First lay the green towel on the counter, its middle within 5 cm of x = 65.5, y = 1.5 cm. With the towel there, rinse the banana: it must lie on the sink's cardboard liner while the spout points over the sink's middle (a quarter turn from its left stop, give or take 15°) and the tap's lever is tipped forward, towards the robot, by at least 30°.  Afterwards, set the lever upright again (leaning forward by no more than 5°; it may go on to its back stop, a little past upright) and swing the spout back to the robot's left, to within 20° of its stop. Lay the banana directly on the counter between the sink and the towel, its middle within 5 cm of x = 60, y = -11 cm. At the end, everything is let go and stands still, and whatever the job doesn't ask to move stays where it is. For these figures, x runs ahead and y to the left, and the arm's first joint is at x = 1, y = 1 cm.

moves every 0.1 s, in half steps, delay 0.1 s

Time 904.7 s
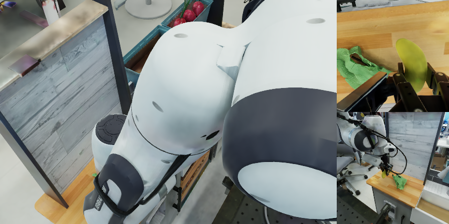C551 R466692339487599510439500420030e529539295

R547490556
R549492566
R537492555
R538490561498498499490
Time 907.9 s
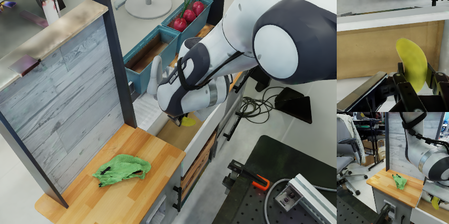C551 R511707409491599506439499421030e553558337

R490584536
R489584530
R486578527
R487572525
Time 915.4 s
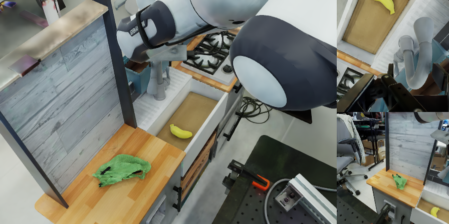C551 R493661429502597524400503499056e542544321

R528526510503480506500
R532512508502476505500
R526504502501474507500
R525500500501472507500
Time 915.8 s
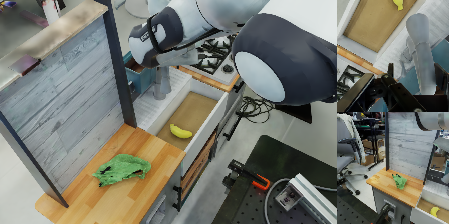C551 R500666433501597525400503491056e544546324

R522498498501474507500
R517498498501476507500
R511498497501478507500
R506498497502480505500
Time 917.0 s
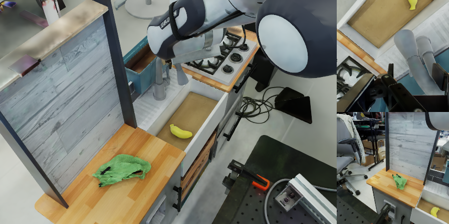C551 R508666436495597523404502472056e551543328

R493500492503496504500
R495500493
R497500496
hold
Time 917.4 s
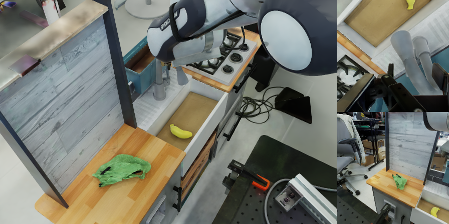C551 R507666435493597524405501470056e551542328

hold
hold
hold
R513474484
R524446467
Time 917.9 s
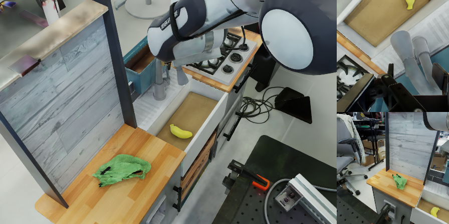C551 R507666434492597525405500470056e551541328

R535428464497506505500
R540418462495512509500
R535438480491522518500
R530464500488532523500
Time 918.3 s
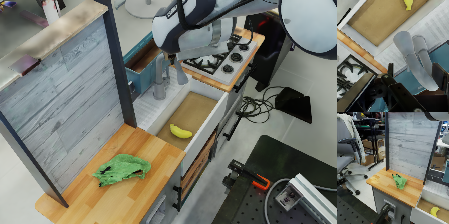C551 R510657432490596524404497474056e555534325

R523490516485536528500
R518506530484540530500
R512512538482540531500
R505510547483542532500
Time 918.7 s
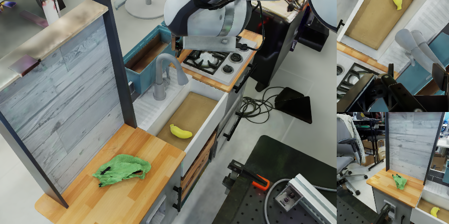C551 R515654433480596522402481492056e561530327

R496512552482542534500
R492518554482544534500
R488526553481544533500
R487530552481544533500
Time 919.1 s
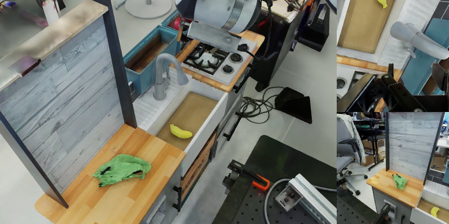C551 R517653438469593521407466513056e566532331

R477552558481544533500
R467572564481542533500
R468570558484534526500
R462582552487528520500
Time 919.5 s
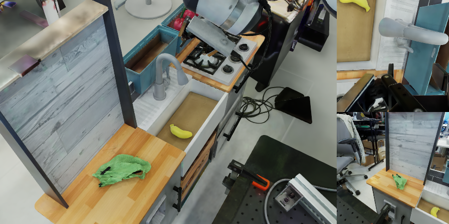C551 R515658443459589521418454533056e569537336

R454590548490526520500
R449596546490526520500
R448604547494520515500
R450608548497514510500
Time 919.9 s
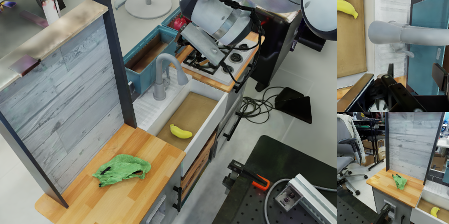C551 R510668446453586521426449544056e568548341

R456598549499510506500
R460590547500510504500
R463578544499508502500
R466568539500506500500
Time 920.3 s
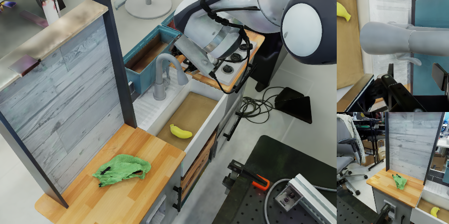C551 R505680449451585521429447546056e566561344

R470560532
R475554527
R482548522
R485544519
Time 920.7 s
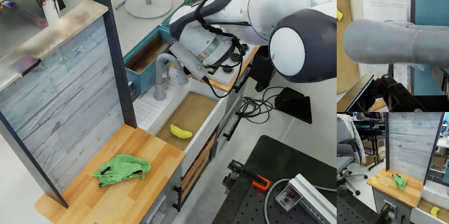C551 R502686452450584523430446547056e565570345

R487542516
R488540514
R489540512
R490538511
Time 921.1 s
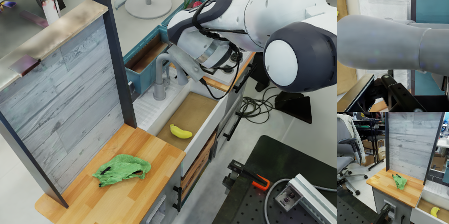C551 R500689453450583524431445547056e564575345

R492532507
R493528505
R495524504
R496522503496500495500
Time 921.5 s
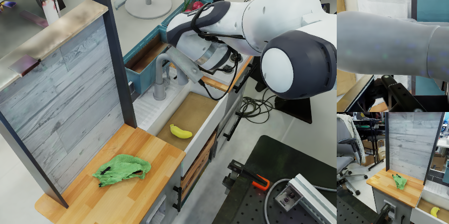C551 R500691454450583524431445547056e564578345

R497522501496500495500
R498522499496500495500
R496518503
R495510506
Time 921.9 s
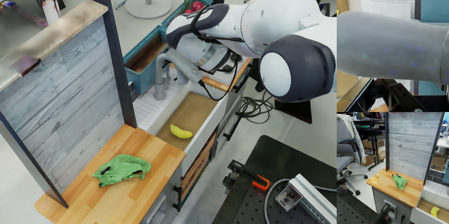C551 R500693454451584523430447547056e563579345

R495500509
R498496508
R500494504
R502494501
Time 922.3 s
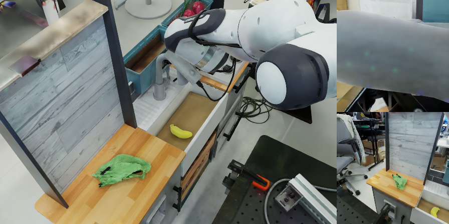C551 R499694454452585523430447548056e563582344

R503496499
R504498497
R502498496
R504498497
R502498496
R502498496
R502498496
R502498496
R500498496
R500498496
R500498496
R500498496
R500498496
R499496497
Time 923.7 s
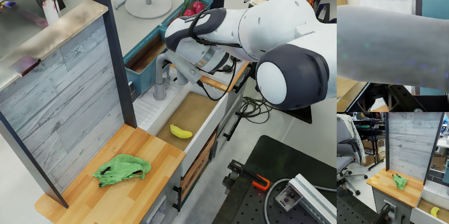C551 R499694455452585523430447548056e563582344

R513500489
R528504481
R541512474
R549516471
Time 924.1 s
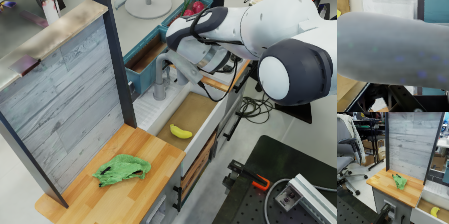C551 R501694453451585522430447548056e564580345

R551524468
R550528470
R536520478
R524512488
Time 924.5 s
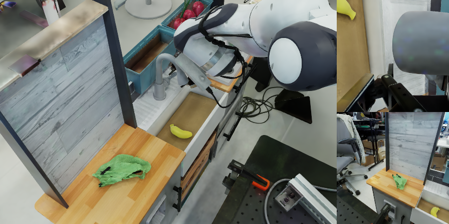C551 R506697449451584521430447548056e567575346

R517508493
R518510496
R530492498
R543472500
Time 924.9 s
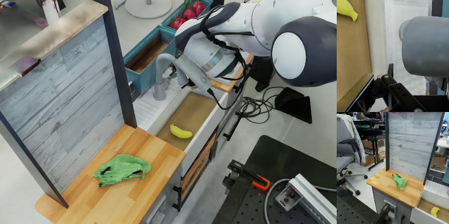C551 R507697448450584522430447548056e568574346

R553458503
R559448504
R550460504
R531474501
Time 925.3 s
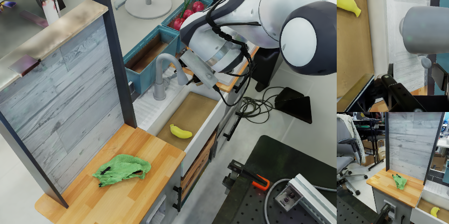C551 R512692448451584522430447548056e570568347

R514488498
hold
hold
R496498507
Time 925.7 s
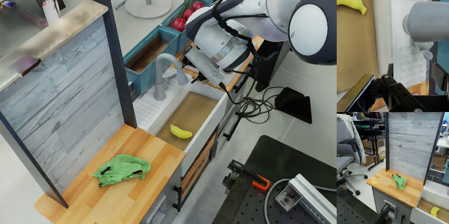C551 R515689447452585522430448548056e571564347

R497498510
R497498510
R497498510
R498500508
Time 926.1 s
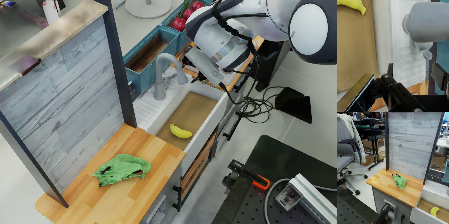C551 R515689447451585522430447548056e571564347

R498500508
R498502508
R501502507
R501504507
R502504505
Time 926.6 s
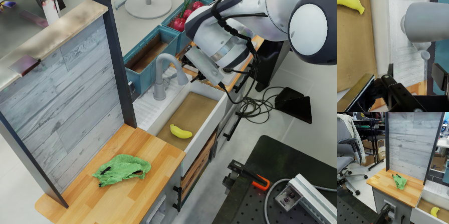C551 R515689448451584522430447548056e571564347

R501506503
R499506502
R499506502
R499506502
R499504502
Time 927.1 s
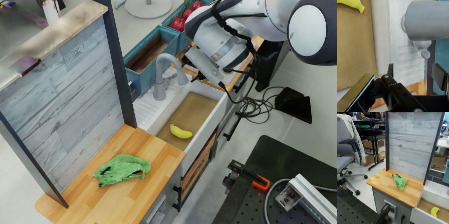C551 R515689448452585523430447548056e571564347

hold
hold
hold
hold
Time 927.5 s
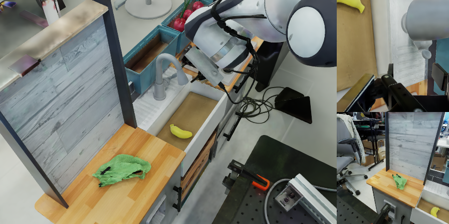C551 R515689448452584523430447548056e571565347

hold
R505520487
R508540475
R506556467
R502564462
R485542481
R470518500
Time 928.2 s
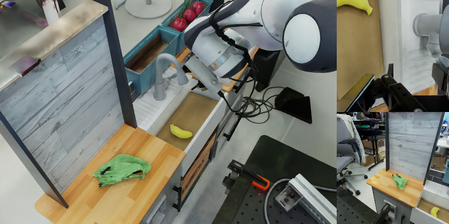C551 R515697445453585523430448549056e570568347

R459494522
R452486531
R455486531
R457492527
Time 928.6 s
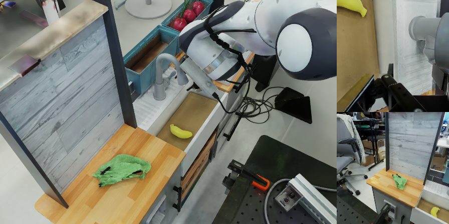C551 R511697447452584524430447548056e568572347

R460496524
R463498524
R476500517
R486502510
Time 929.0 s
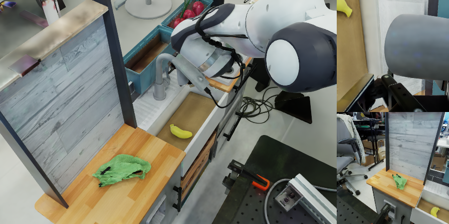C551 R505696451452584525430446547056e565575345

R495504504
R499504502
R522492484
R543482469
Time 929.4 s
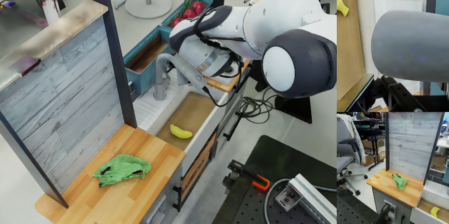C551 R504696452452584525430446547056e565577345

R544482467
R568460452496496500500
R586436439498492499500
R586424439502488496500
